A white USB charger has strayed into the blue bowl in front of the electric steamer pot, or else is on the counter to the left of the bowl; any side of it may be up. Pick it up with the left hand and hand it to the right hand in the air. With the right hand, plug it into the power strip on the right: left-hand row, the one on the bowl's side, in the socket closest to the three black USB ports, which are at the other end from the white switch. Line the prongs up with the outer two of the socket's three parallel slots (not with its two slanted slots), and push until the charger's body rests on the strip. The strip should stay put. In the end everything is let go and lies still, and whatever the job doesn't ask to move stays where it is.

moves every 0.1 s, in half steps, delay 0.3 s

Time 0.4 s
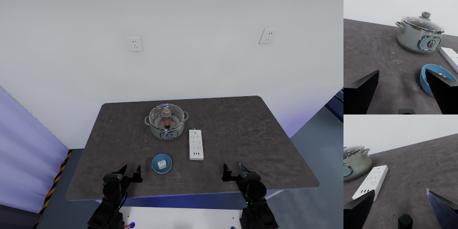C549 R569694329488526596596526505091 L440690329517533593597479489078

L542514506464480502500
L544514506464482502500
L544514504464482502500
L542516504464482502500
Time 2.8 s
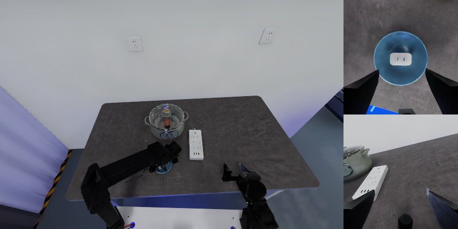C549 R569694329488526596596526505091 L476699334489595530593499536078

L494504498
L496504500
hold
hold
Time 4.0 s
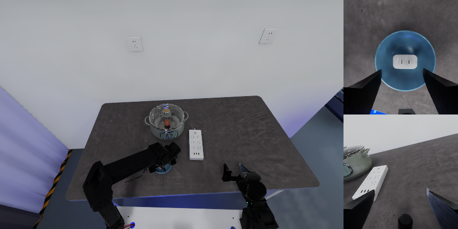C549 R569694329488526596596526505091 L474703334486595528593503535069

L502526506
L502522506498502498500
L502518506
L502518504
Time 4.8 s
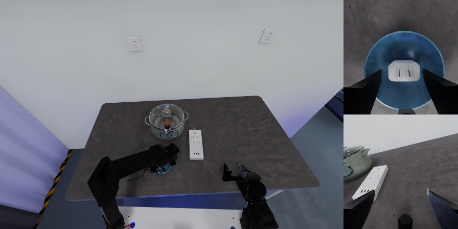C549 R569694329488526596596526505091 L474713337487595527594503533068

L502506500498502498460
L502504498498502496460
L502504498498502498460
L502504498498500498460
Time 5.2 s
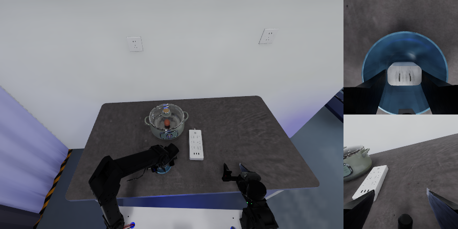C549 R569694329488526596596526505091 L474714338488596527594503533051

L502504498498500498460
hold
hold
hold
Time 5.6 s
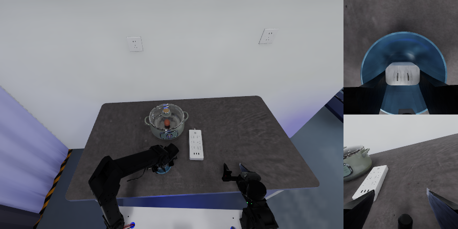C549 R569694329488526596596526505091 L474714338488596527594503533048

hold
R490498504498496504465 L502472500
R480496505496490510465 L502442500498500496490
R480490505500490510479 L500442502
R472484509499488512500 L506438504495494488490
R463484510497484516500 L516434505485490477490
R472484509499486514500 L512450505489492481490
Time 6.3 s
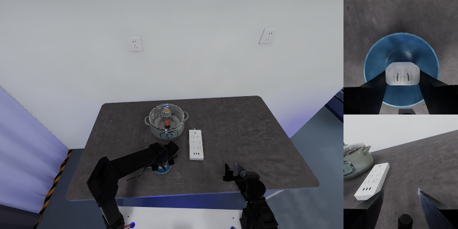C549 R567695330484529595596528508059 L475709338490596525595501532048

R470482509499486514500 L514464501489492477490
R463484510495484518500 L518468501483490471490
R455480512495480522500 L526460507482486465490
R453478512497478522500 L530458509482486463490
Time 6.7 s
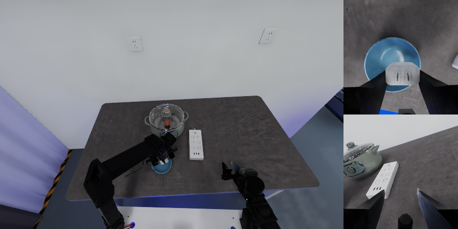C549 R563693331475529592593535513057 L477700339501598520593492536048

R453478512497478522500 L528462505480488463490
R453478512497478522500 L528464505480488463490
R453478512495480522500 L530462505480486463490
R453478512495480522500 L530462507480486463490
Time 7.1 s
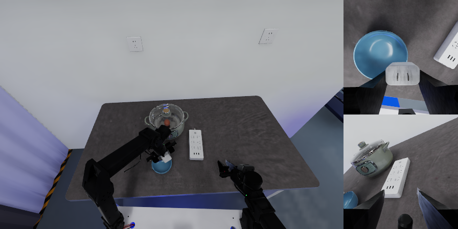C549 R555692333461531587585549521057 L482694340523597508586477546048

R453480512497480522500 L530464507478486461490
R453480512497478522500 L532466507478488461490
R453478512497478522500 L534472510480488461490
R453476512497478522500 L534478510482488461490
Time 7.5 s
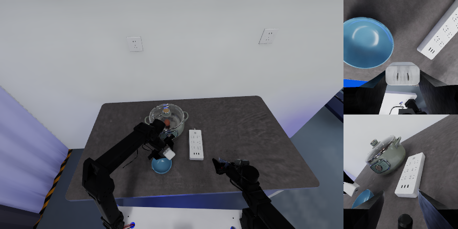C549 R548690335448529581576559527057 L486689341542591499576466556048

R454478510495478520500 L534486510480486461490
R455478510495478520500 L534490510480486459490
R455480510495480522500 L534490512480488459490
R455482510495480522500 L533488514482488459490
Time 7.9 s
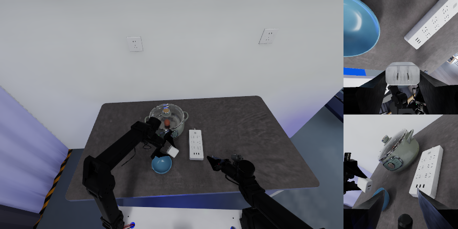C549 R540688337435525572563570533057 L492685343562578492561458567048

R455480510495478522500 L533486514482488459490
R456480508495478522500 L533484514480486457490
R470484503499486514500 L522484511487492471490
R474486503499488512500 L520482509491494474490
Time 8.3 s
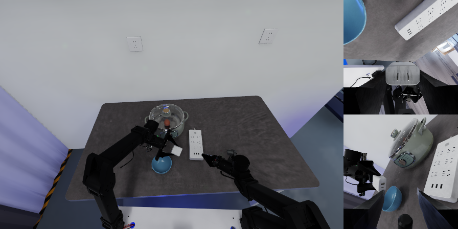C549 R531686339423519561548580535057 L498686344582557489542455579048

R472488507497486512500 L520484509489494473490
R472490505495486514500 L520484507489494473490
R482492501498490508500 L514482507495496482490
R484492499500492506500 L512486507495496484490
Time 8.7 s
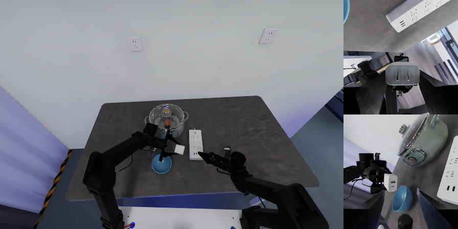C549 R525684341416513553537585537057 L502685346591540491528457586048

R484494501500492508500 L514488505495498484490
R482496501498492508500 L514488503495498482490
R482492501498490508500 L514486503495498482490
R482492501498490508500 L514486503495498482490
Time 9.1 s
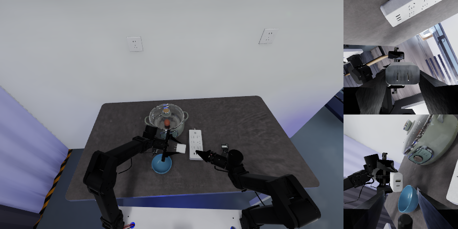C549 R522683342413509549530588537057 L504685347595530493520459589048

R486496499498492506500 L512486501497498486490
R490498500 L510486500498500492490
R494500498 L506486498
R496500498 L504490498
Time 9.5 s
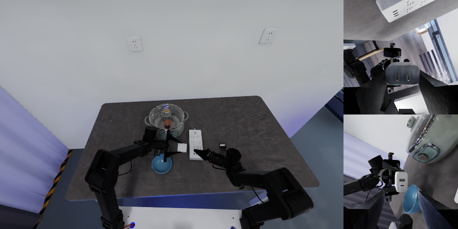C549 R520682342411506545525590536057 L506685348597522495514461591048

L504490498
R498502498 L504490496
R498502498 L504492498
L502494498
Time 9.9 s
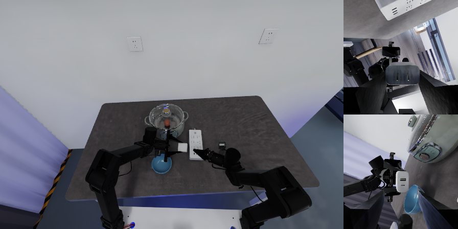C549 R519681343410505544523590536057 L507684348598519496512463592048

hold
hold
hold
R480500509502496502494
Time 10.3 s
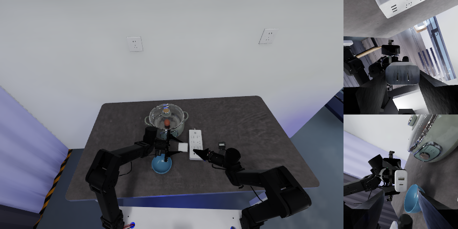C549 R519681342410505543523590536057 L507684348598519495512462592048

R465502516502494504494
R473500515502496504500
R479498515
R479498515500500502500
R479502513
R483502511
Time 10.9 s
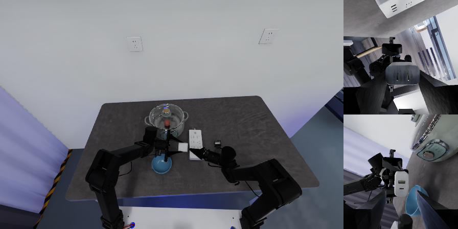C549 R514682344408503539520590538052 L507683348598519495512462592048

R486502509500502502500
R488502509
R490502508
R490500508
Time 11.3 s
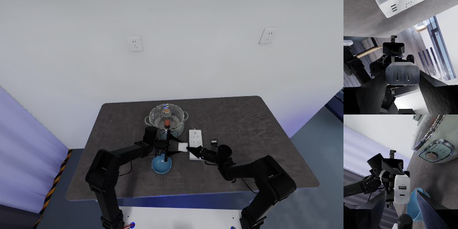C549 R509682346408502538518590539052 L507683347598518495512462592048

R490502508
R496502508498500500460
R500502504498500500460
R502504502498500500464
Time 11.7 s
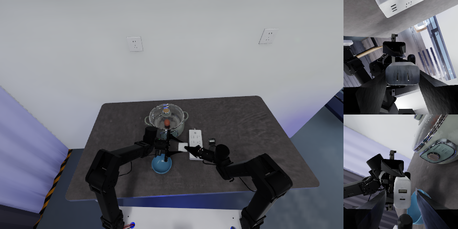C549 R507682347408501538518590539052 L507683347598518495512462592048

R500502500498500500474
R500502500498500500474
R502502500498500500474
R500502500
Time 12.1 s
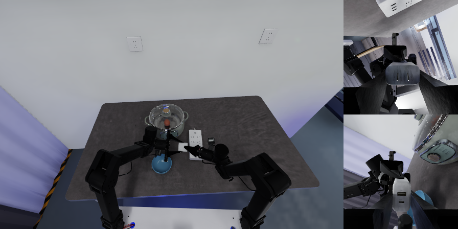C549 R506682348408501538518590539028 L507683347598518494512462592048

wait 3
L500502502500500500530
L500502502500500500530
L500500502500500500526
L500500500500500500507
L500502500
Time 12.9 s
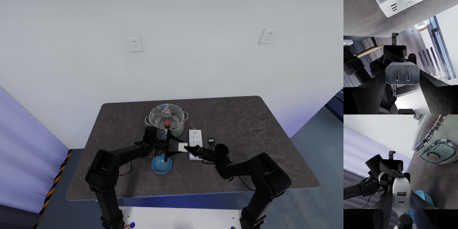C549 R506682348408502538518591538028 L507683347598518494512462592060

hold
hold
L474500503
L446498506500498502500
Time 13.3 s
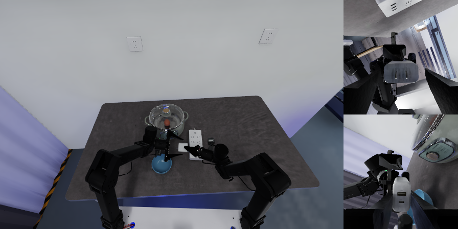C549 R506682348408502538518591537028 L507683347598518494512462592076

R504504504498502492490 L429508511498494510500
R508506508495504482490 L429518515497490518500
R510506510495504482490 L446520510497492516500
R513514513491506474490 L472512503500496510500
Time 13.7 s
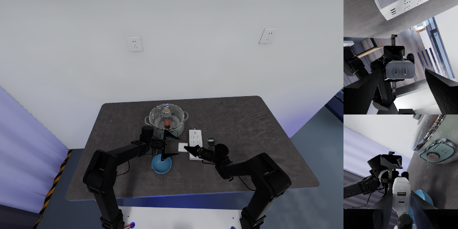C549 R507682348408503538518591538028 L501683349598520496511462592076

R515518517488508465490 L492504500
R517518519486510459490
R521524517484508457490
R521526513484508455490
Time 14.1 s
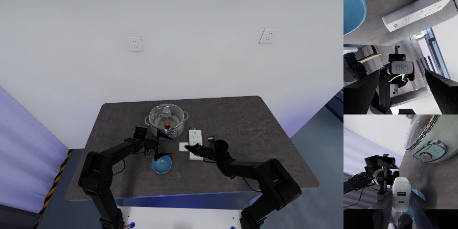C549 R508683350410516540531589534028 L492686351596527500511464593076

R521524513484508455490
R521522513484508455490
R522520511484508457490
R522522509484506457490
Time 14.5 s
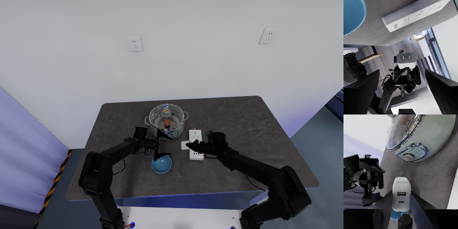C549 R511685353418539542551582526028 L492686351596527500511463592076

R524522509484506457490
R524522511484508455490
R524520509484508455490
R526518509484508457490
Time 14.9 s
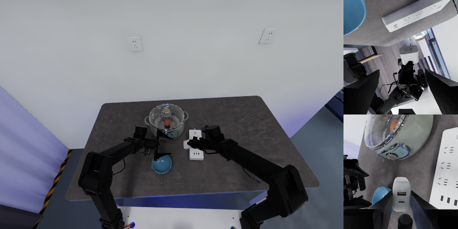C549 R514688357435565540574565516028 L492686351596527500511464593076

R528518509484508457490
R528518509486508455490
R528518507484508455490
R528516505484508455490
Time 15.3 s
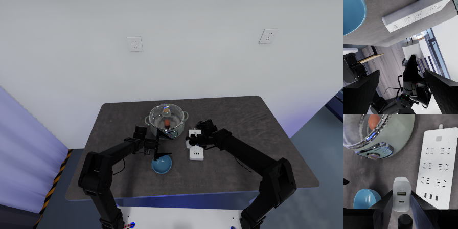C549 R518690360456582536589544508028 L492686351596528500511464593076

R530514505484508455490
R526518501488508465490
R522520497491506476490
R518518497493504482490
